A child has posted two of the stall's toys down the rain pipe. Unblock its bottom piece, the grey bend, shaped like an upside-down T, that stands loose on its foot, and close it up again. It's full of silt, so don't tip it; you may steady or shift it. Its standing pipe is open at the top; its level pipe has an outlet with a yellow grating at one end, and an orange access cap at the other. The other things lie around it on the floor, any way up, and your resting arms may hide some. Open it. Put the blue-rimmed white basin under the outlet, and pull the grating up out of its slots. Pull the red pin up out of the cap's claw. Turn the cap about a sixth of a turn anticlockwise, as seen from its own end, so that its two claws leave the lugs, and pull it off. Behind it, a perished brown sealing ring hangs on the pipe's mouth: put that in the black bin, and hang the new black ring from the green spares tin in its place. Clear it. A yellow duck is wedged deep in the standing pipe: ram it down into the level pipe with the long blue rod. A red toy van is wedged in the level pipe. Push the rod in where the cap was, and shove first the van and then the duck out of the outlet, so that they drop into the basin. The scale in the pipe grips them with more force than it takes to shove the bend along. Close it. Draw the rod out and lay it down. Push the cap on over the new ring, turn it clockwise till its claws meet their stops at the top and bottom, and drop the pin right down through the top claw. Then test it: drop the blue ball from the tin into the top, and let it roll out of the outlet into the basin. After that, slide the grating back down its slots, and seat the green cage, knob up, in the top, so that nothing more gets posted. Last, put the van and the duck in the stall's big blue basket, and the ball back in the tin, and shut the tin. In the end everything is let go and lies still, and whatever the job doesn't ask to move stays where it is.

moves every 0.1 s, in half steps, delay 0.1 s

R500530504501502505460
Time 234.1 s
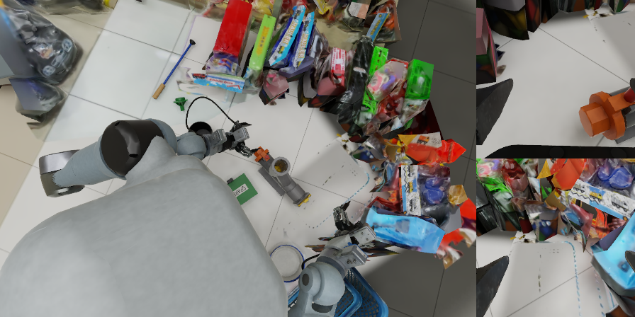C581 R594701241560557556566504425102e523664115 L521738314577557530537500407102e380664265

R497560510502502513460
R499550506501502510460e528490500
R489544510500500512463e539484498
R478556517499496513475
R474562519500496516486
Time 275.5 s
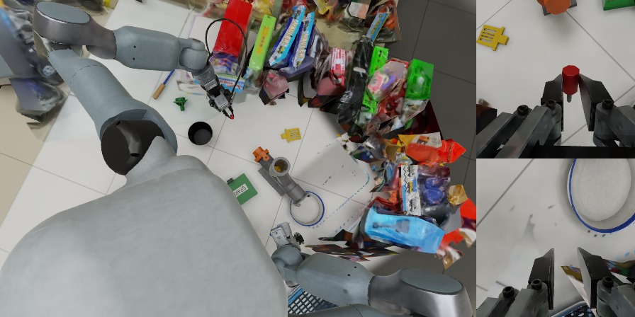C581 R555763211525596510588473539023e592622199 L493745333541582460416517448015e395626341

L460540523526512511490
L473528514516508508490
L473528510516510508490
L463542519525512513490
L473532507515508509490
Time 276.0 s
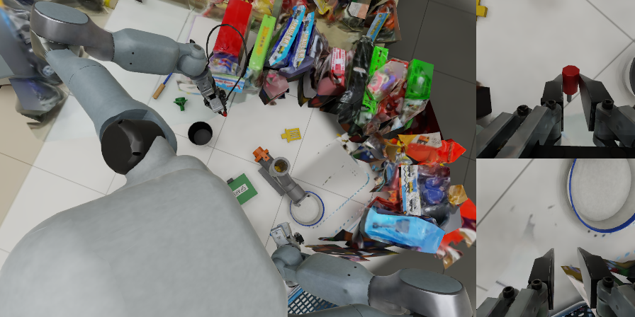C581 R555763211525596510588473539023e592622199 L484754339531591474411519459015e395625341

L473532507515510509490
L462544521525512513490
L472532509516510508490
L469532505515510509490
L463544519525512513490
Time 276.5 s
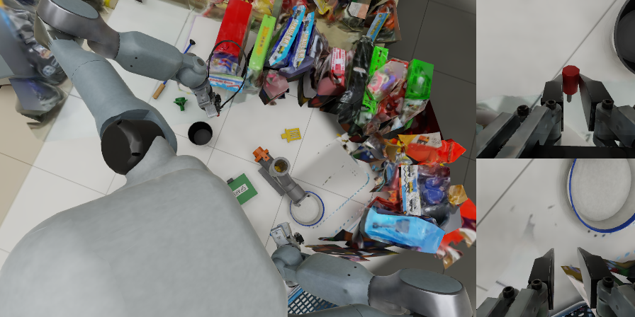C581 R555763211525596510588473539023e592622199 L475764343521597489406517470015e399622345

L470532510518510509490
L474532505515508507490
L466542522524512510490
L473534507515506509490
L472534509515506509490
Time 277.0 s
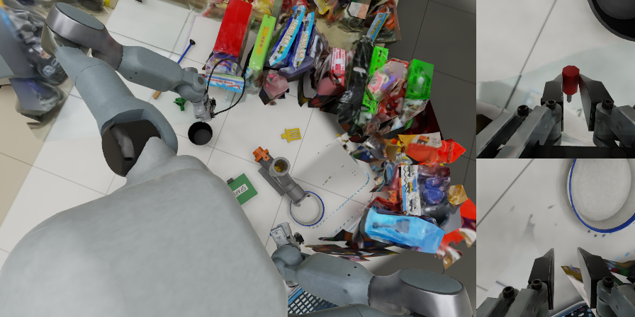C581 R555763211525596510588473539023e592622199 L466774348511599507402512483015e398629343

L466542526526512511490
L469536509515508509490
L470538507515506509490
L468542525522510511490
L466542505515506509490
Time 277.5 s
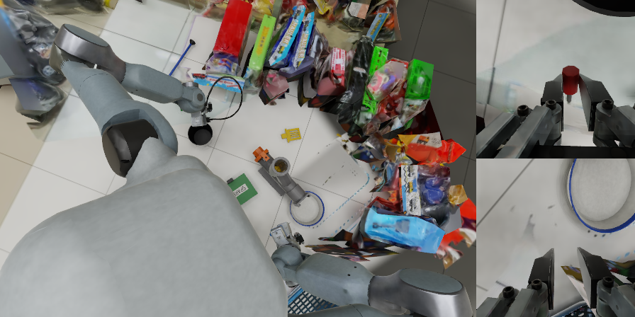C581 R555763211525596510588473539023e592622199 L459781354505597523401507492015e396639338

L477536507510504506490
L489534507507502504490
L488532504505502503490
L491526504
L492516505503500502490
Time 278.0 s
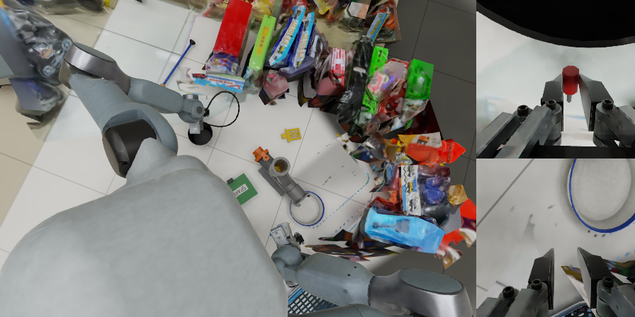C581 R555763211525596510588473539023e592622199 L453792355501595532400502497015e395649333

L498512503
L498514499
L497516501
L499516502
L500516500
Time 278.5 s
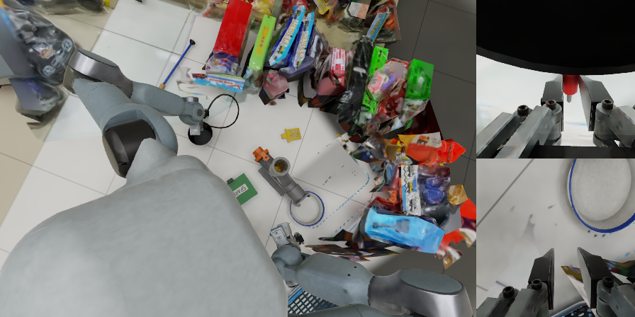C581 R555763211525596510588473539023e592622199 L453795356500594534400501497015e396652331

L500512500
L500506500
hold
hold
hold
L501502498500502500540
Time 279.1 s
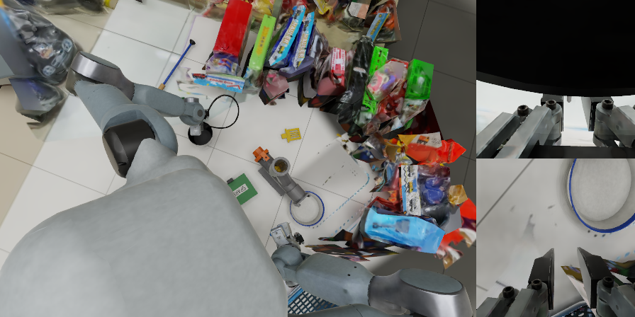C581 R555763211525596510588473539023e592622199 L453797356500594534400501497015e396654330

L501502498500502500540
L499502497500500500540
L500500500500500500527
L500500500500500500513
L500500500500500500506
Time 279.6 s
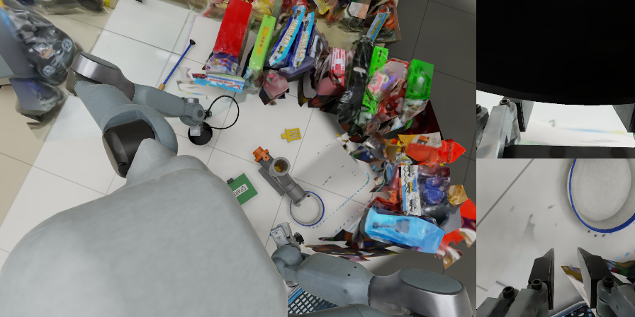C581 R555763211525596510588473539023e592622199 L453797356501594534400501498062e396654330

hold
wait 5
L501474491
L501450482
L507428476496500495500
L513420471492500490500
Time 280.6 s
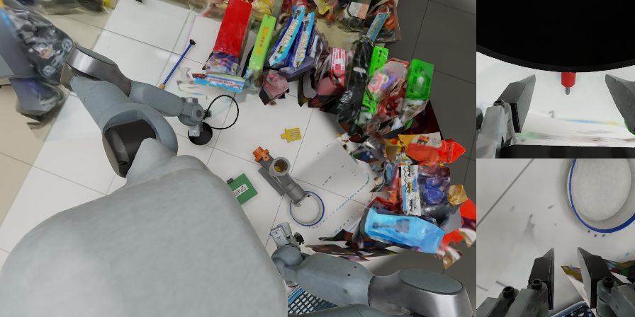C581 R555763211525596510588473539023e592622199 L452791354501594533400501498065e396647333

L525414473485500482500
L534412471478500475500
L538424472477502472500
L546440462479502473500
L545468452478502478500
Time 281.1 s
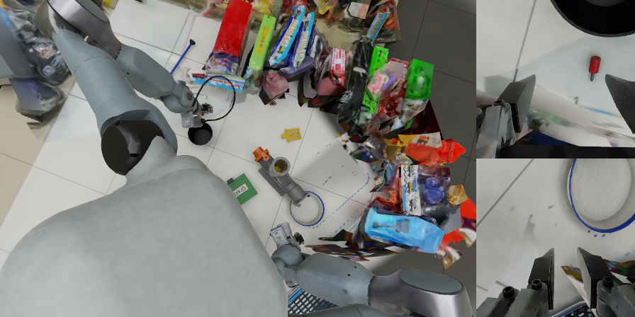C581 R555763211525596510588473539023e592622199 L462771347521596517403522493065e404619348

L545488448479504480500
L530498458483500485500
L543498468487498483500
L554498460484498481500
L551498465484498481500
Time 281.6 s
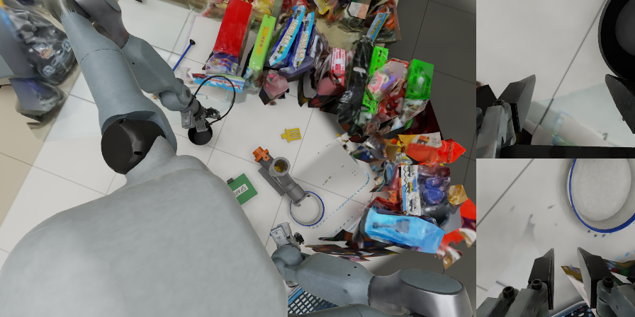C581 R555763211525596510588473539023e592622199 L473767334538593501408537489065e410614352

L553498471486496480500
L557498467485496479500
L552498468485498482500
L550500472485498482500
L555500463482498480500
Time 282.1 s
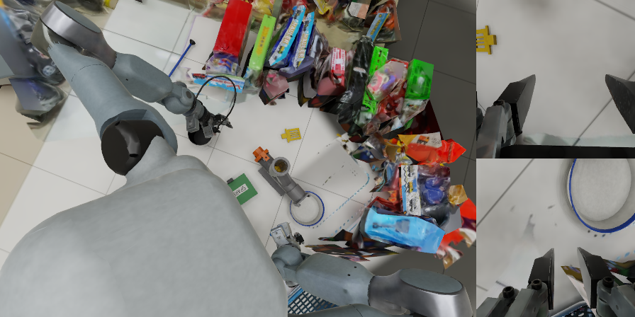C581 R555763211525596510588473539023e592622199 L487766324553584488416551482065e396627341

L548500466485498482500
L549500469485498482500
L556500461482498480500
L547500468485498482500
L542500474485498482500
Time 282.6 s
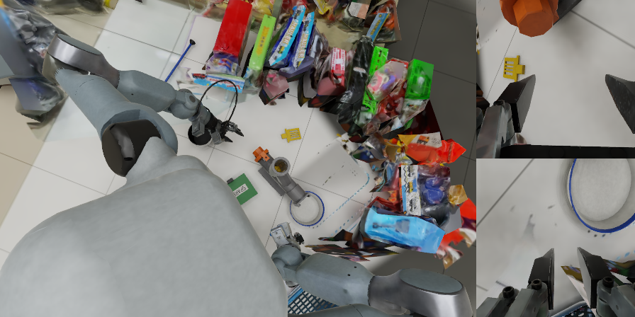C581 R555763211525596510588473539023e592622199 L501765314567570477426561472065e391642332

L536500475484498481500
L530504481486498485500
L516504493494498491500
L515502495492498490500
L514500488488500488500
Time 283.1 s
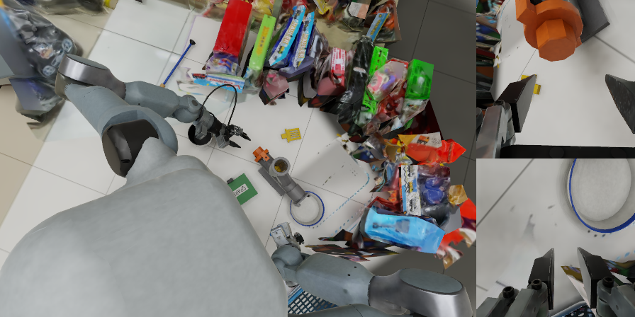C581 R555763211525596510588473539023e592622199 L508765308576557470435567464065e391652326

L513504489488498488500
L513502494492498490500
L509504494494500491500
L510502495494500491500e513514506
L510502495492498490500e516514508
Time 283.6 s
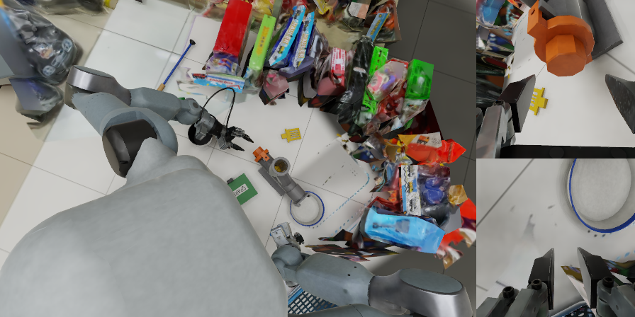C581 R555763211525596510588473539023e592622199 L512764306582547466443570458065e393658323

L510502492490500489500
L505504496494500494500
L500504500
hold
hold
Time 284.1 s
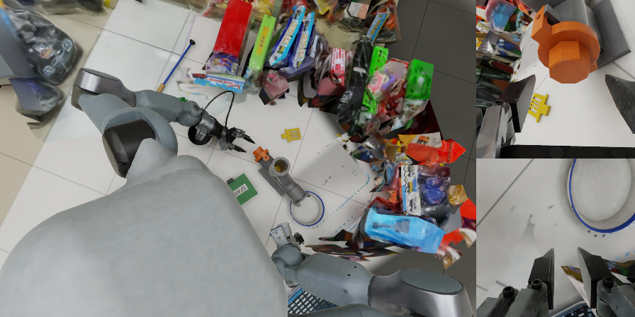C581 R555763211525596510588473539023e592622199 L513764304584540464447571454065e396662323

hold
L515510495
L528516489
L523512488498500499500
L519512493e521510512
L519514493e523508516
L520512491
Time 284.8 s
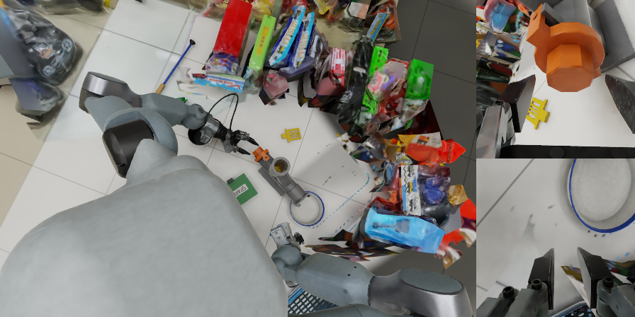C581 R555763211525596510588473539023e592622199 L518767302585539464447571453065e398665322

L512508496
L510506495
L510508495e514504511
L513508494e517504515
L510508495
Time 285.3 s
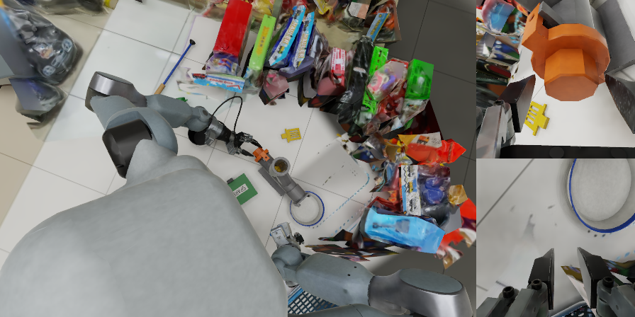C581 R555763211525596510588473539023e592622199 L522768300585539464447571453065e401667324

L511506497
L507504500
L503504499
hold
hold
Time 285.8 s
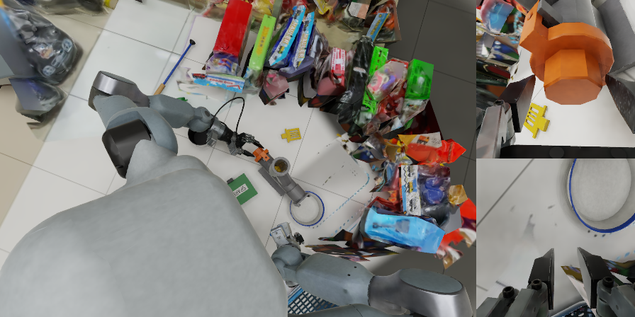C581 R555763211525596510588473539023e592622199 L524769300585539464447571453065e403668324

hold
hold
L501500498500502500460
L500500500500502500460
L500500500500500500460
L498500499500500500460
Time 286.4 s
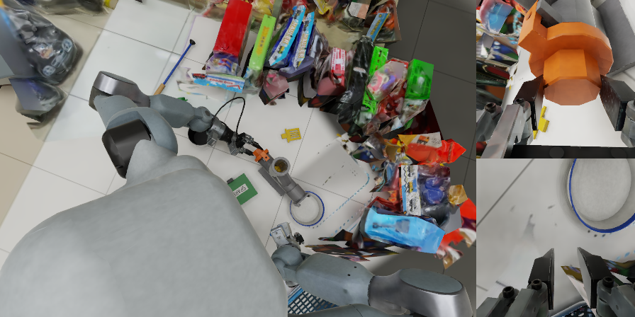C581 R555763211525596510588473539023e592622199 L524769300584539464447571454046e403668324

L500500500500500500460
L500500500500500500460
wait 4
L498500499493500508490
L498500499486498515490
L499500497480500521490
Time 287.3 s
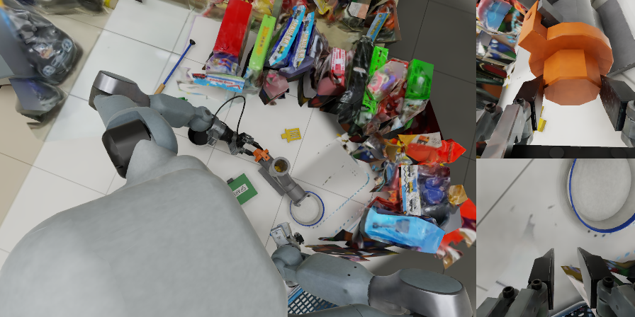C581 R555763211525596510588473539023e592622199 L524769300583541463445567450046e404668325

L499500497477500526490
L498500499476500528490
L498498499476500528490
L500500500477500526490e522488530
L500500500477500526490
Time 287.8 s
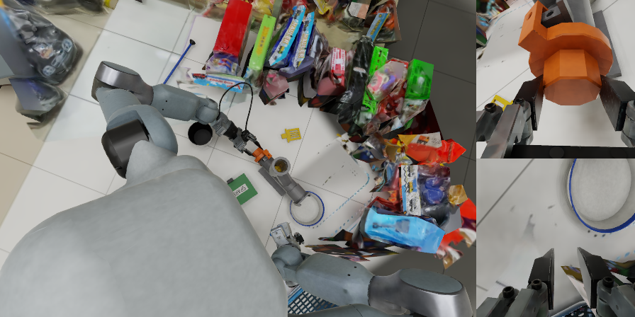C581 R555763211525596510588473539023e592622199 L523769299573550454433539437046e407665331

L498500499476500528490
L498500499476500528490
L500500500477500526490
L499500502477500526490
L500500500476498528490
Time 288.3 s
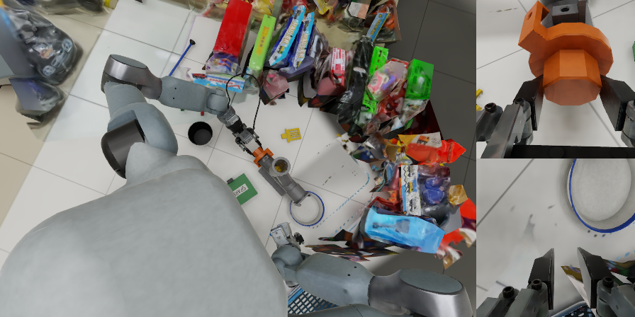C581 R555763211525596510588473539023e592622199 L523769299560555442427507432046e413665335

L500500500476498528490
L497500505477500526490
L494500510478500524490
L484500523487498513490
L479500532
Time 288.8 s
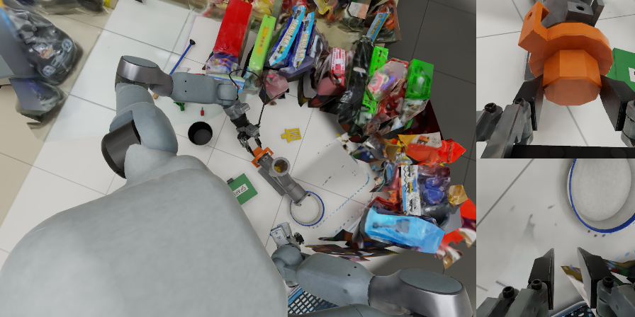C581 R555763211525596510588473539023e592622199 L522769300548555431430476433046e420668337

L475500529
L488498521
L491496515
L488496516
L489498519
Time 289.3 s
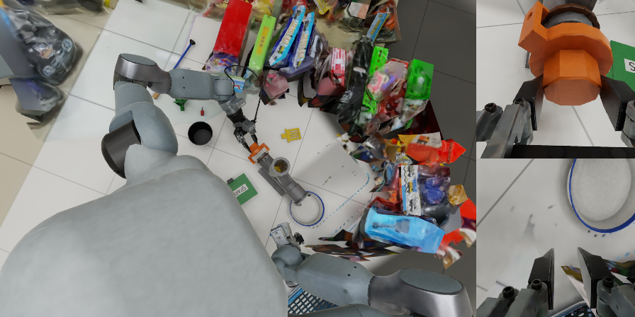C581 R555763211525596510588473539023e592622199 L517769305547554431431475433046e419667337

L491498515
L492496514
L491496515
L491496515
L496496511
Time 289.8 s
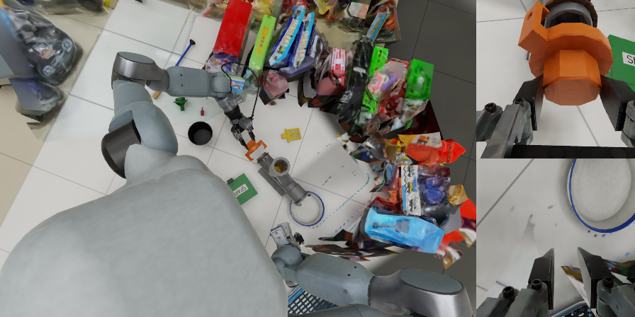C581 R555763211525596510588473539023e592622199 L515769308547555431431475433046e418666338

L499498506
L502496504
L502496504
L502496504
L502496504
L502496504
L501498503
hold
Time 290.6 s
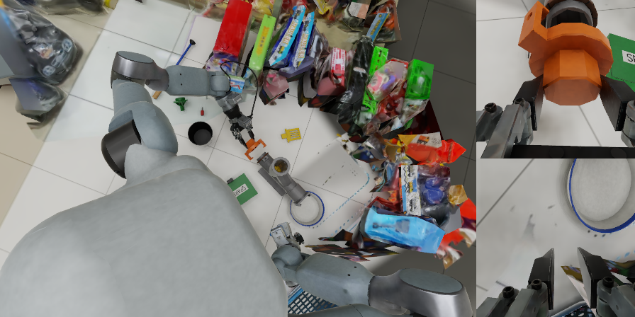C581 R555763211525596510588473539023e592622199 L514769309547555431431475432046e418665338

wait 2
L499502509510506503490
L499504518520510505490
L502500527527514505490
L499500525531518507490
L501500526533518508490
L502500524531518507490
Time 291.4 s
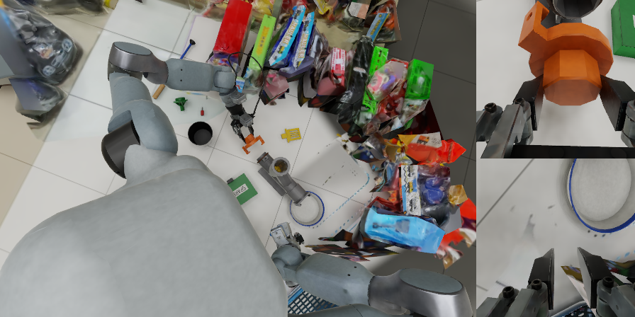C581 R555763211525596510588473539023e592622199 L512771316536572440425485436046e418660342

L502500524531518507490
L500500528534518506490
L502500527534518506490
L502500524533518508490
L502500524533518508490
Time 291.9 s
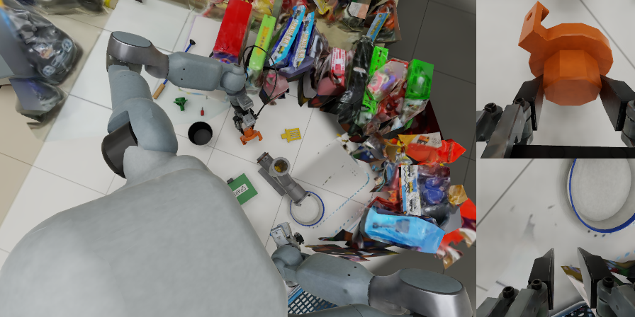C581 R555763211525596510588473539023e592622199 L511773325522589461416497446046e420655346

L501500526531518507490
L499502525531518507490
L499502525533518508490
L500502523533518508490
L502502520531518507490
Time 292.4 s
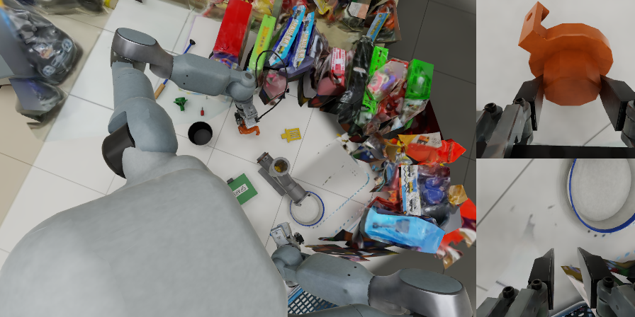C581 R555763211525596510588473539023e592622199 L509775335510599488408504460046e423655348

L501502522531518507490
L501504522533518508490
L500504523533518508490
L499504521530518509490
L497504524530518509490e518526490
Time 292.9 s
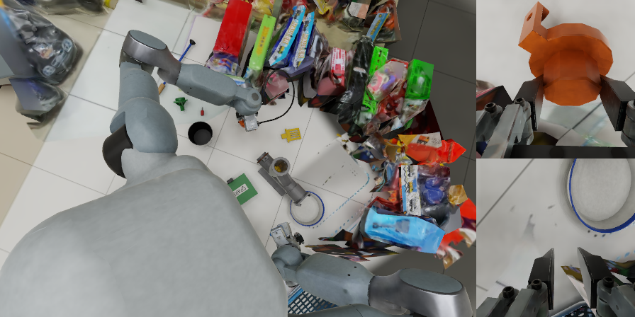C581 R555763211525596510588473539023e592622199 L508776344503598518403507477046e428658348

L500504523533518508490e517530487
L498508522533516508490
L497512521530518509490
L496522519524514507490
L496528511516508505490e508532479
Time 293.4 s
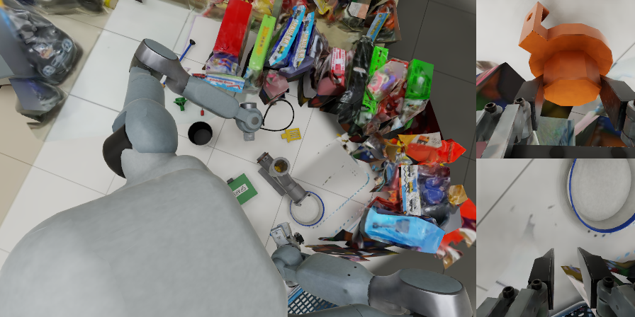C581 R555763211525596510588473539023e592622199 L507777352501590543400504493046e433663346

L499528506510504503490e501532475
L497522505506502501490
L500518504
L502516501
L501516498
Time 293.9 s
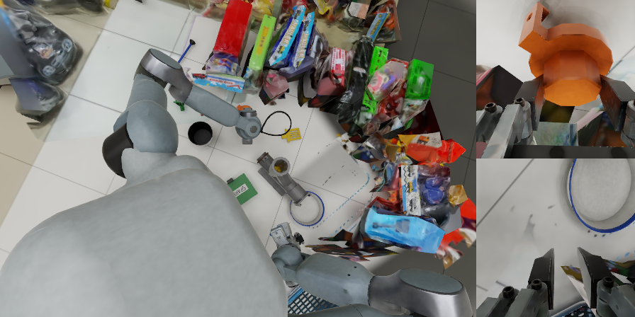C581 R555763211525596510588473539023e592622199 L506783355500586551400502498046e435669342

L501516498e492522479
L501516498e488524477
L499512495
L500504500
hold
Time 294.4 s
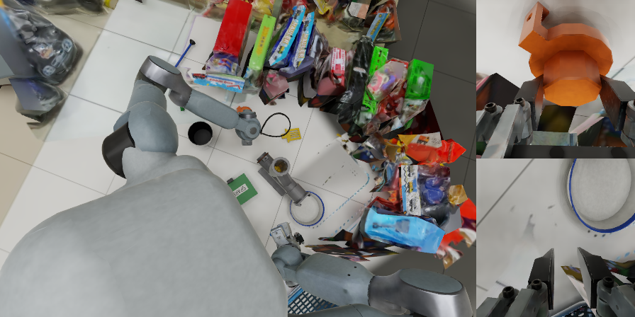C581 R555763211525596510588473539023e592622199 L506786354500586551400502498046e434672339

hold
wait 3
L501500498500500500540
L501500498500500500540
L501500498500500500536
L500500500500500500518
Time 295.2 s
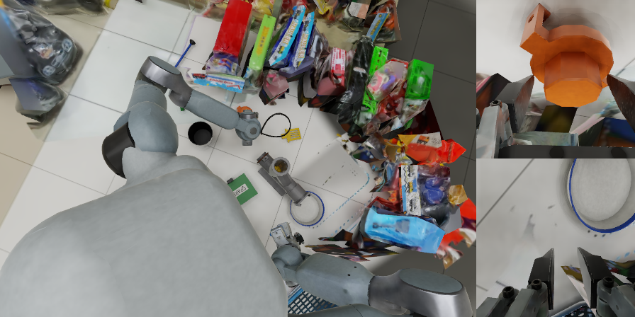C581 R555763211525596510588473539023e592622199 L506787354501586551400502498074e434672339

L500500500500500500505
hold
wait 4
L498478487
L499456474
L504446458493500496500
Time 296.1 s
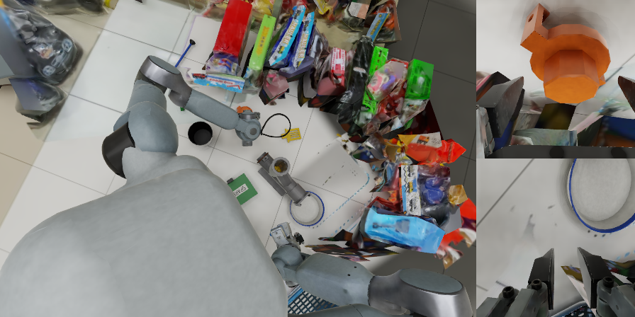C581 R555763211525596510588473539023e592622199 L506784353500586551400502498085e433671339

L509446450487498490500e467486501
L510460452479496485500e451484496
L509478450472494481500
L508484460473492479500
L509486461471492478500
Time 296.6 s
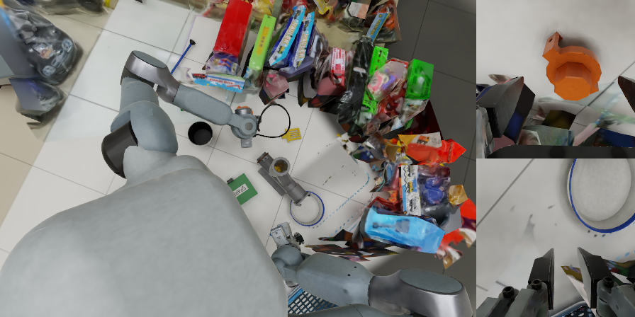C581 R555763211525596510588473539023e592622199 L508775340509593536401513492085e424667340

L508486463470494480500
L507486465472494481500e451480489
L508486463472492481500e451484484
L505488461472492481500
L506488466472492481500
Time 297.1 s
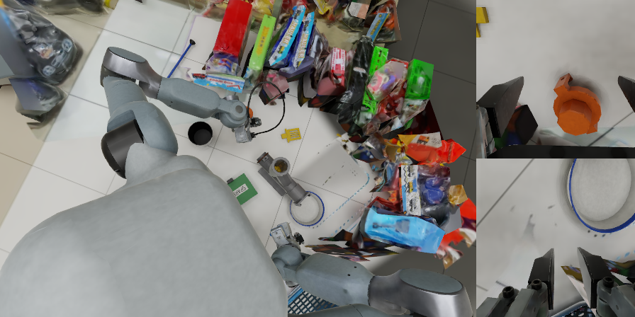C581 R555763211525596510588473539023e592622199 L512772329525596511406527480085e412661338

L506490464472492481500
L505490465474494482500
L502492466474494482500
L504492467472492481500
L502494466472492481500
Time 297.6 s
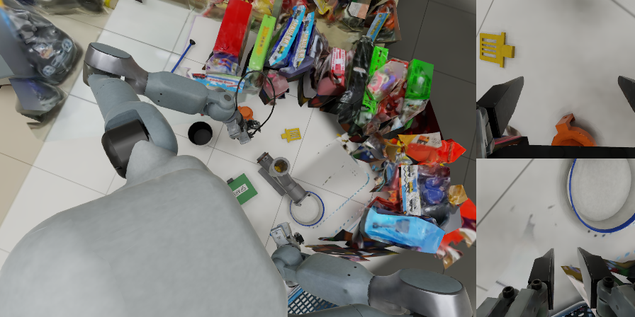C581 R555763211525596510588473539023e592622199 L515768319541590490413536467085e405655337

L502494466472492481500
L502494466473492483500
L501494468473492483500
L504494467474492482500
L500500481483496490500
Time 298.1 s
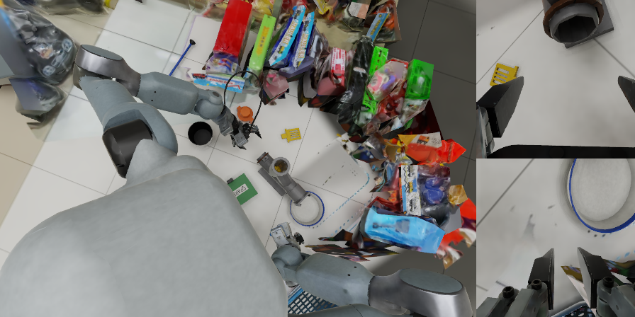C581 R555763211525596510588473539023e592622199 L518764307560574470424541450085e400653334

L500500484486496492500
L506494483485496491500
L501498482485496491500
L501498487488496493500
L498500492493498496500
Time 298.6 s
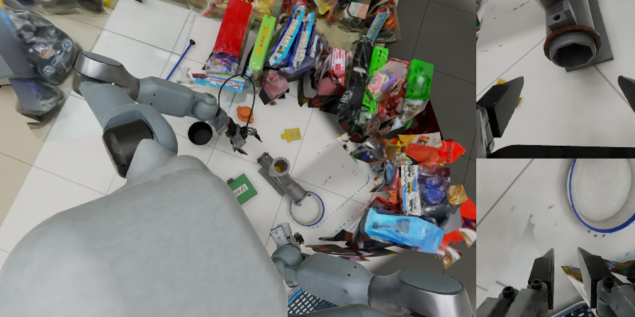C581 R555763211525596510588473539023e592622199 L519763303567564462429540441085e399656331

L501498491493498496500
L502498489491498495500
L503498488490498494500
L502498489491498495500
L500500493
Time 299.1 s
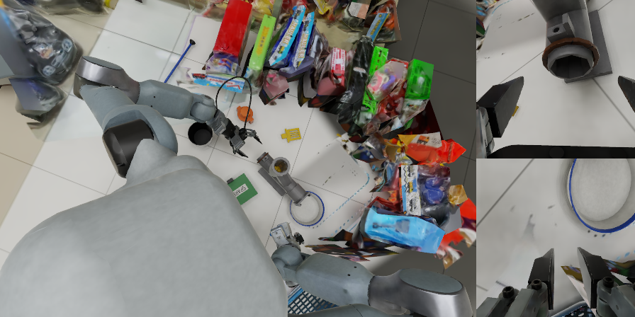C581 R555763211525596510588473539023e592622199 L519762300571558459432538437085e398658329

L498500496
hold
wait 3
L513512489
L525522482
L521518485
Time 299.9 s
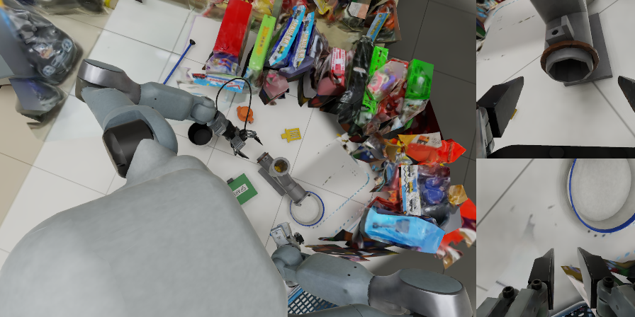C581 R555763211525596510588473539023e592622199 L521763298571556458433538436085e399660328

L517514491
L517516491
L516514489
L510510495
L509510496
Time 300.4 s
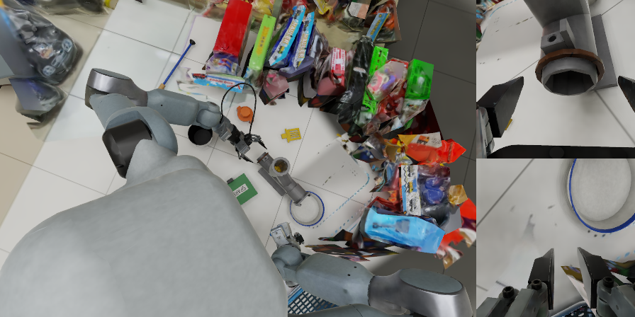C581 R555763211525596510588473539023e592622199 L525766295572556458433538436085e401665325

L510510495
L510510492
L510510495
L510510495
L507506497
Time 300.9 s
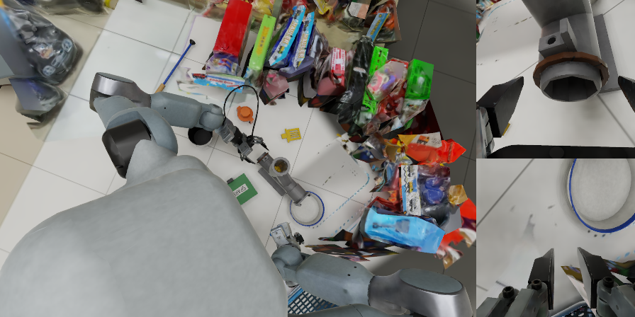C581 R555763211525596510588473539023e592622199 L528769294572556458433538436085e403668324

L501504498
hold
hold
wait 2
L500500500498500499460
L500500500498500499460
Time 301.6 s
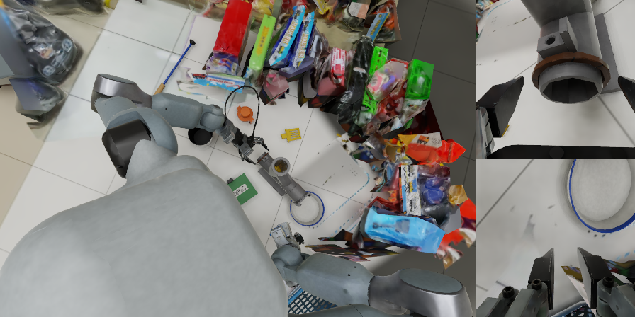C581 R555763211525596510588473539023e592622199 L528769294571556458433538436081e404669323

L500500500500500500460
L500500500500500500460
L500500500500500500460
L501498498500500500460
hold
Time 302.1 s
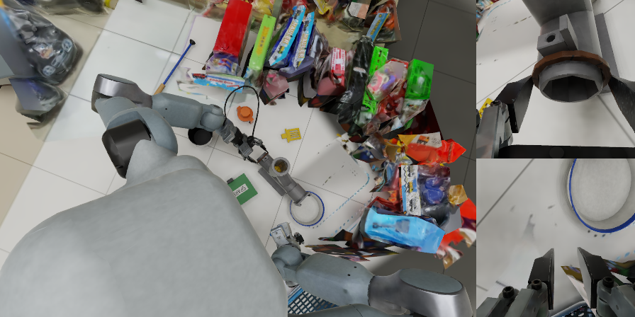C581 R555763211525596510588473539023e592622199 L528770294572556458433538436068e403669324

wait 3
L487498513
L474496528
L454494542504500505490
L444490546506500509490
L465490528505500508490
L463486519507500511490
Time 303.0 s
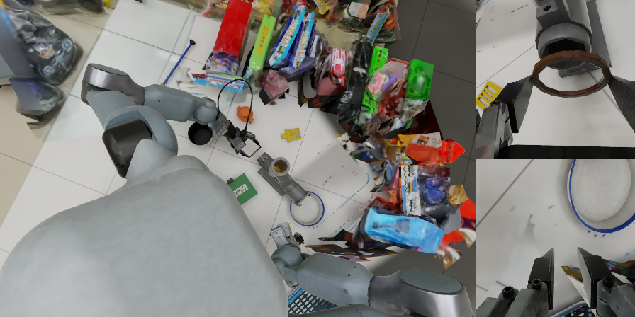C581 R555763211525596510588473539023e592622199 L519769301569560459431536437068e400661328

L446480519512500519490
L442478523514502520490
L444474515512502519490
L438476518514500520490
L443478517512502519490
